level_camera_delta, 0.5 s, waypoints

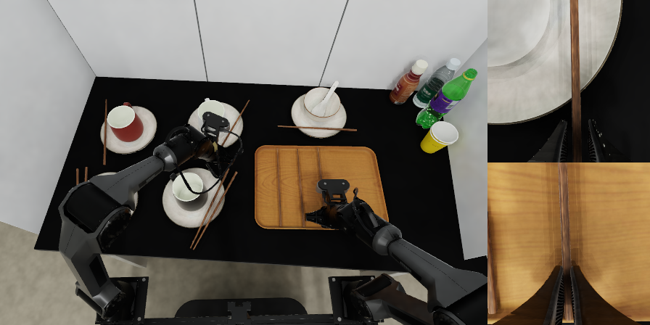R 227 808 226, 0 96 27, 100 0 -1, 5. L -84 797 415, 15 94 30, 89 0 -45, 16. Camera 832, 0 90 44, 100 0 0

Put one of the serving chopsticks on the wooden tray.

R501502500499501500495 L500500501500500501501
